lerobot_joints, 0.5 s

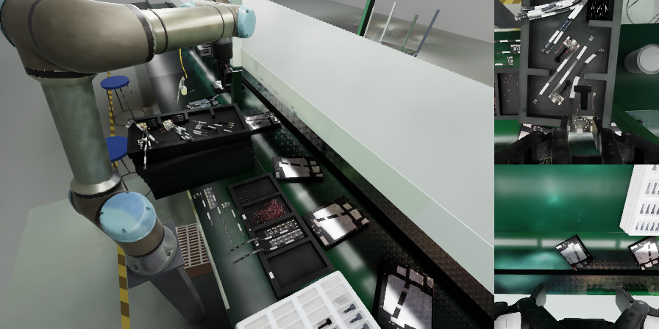R joints 45 -127 111 -96 -71 -40, 373 -470 546, 48 -1 -88, 1 100 0, 88. L joints 123 -76 82 -97 -91 37, 426 846 391, 0 0 -100, 5 100 0, 33. Camera 148 10 830, 28 64 -72, 91 -41 0
{"right_j1.pos": 45.1, "right_j2.pos": -126.9, "right_j3.pos": 111.0, "right_j4.pos": -96.2, "right_j5.pos": -71.2, "right_j6.pos": -39.8, "right_grip.pos": 100, "left_j1.pos": 123.1, "left_j2.pos": -75.5, "left_j3.pos": 82.5, "left_j4.pos": -97.5, "left_j5.pos": -90.7, "left_j6.pos": 37.0, "left_grip.pos": 37}

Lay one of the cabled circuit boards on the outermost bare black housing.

{"right_j1.pos": 45.1, "right_j2.pos": -126.9, "right_j3.pos": 111.0, "right_j4.pos": -96.2, "right_j5.pos": -71.2, "right_j6.pos": -39.8, "right_grip.pos": 100, "left_j1.pos": 113.9, "left_j2.pos": -94.1, "left_j3.pos": 102.4, "left_j4.pos": -101.6, "left_j5.pos": -91.9, "left_j6.pos": 40.6, "left_grip.pos": 0}
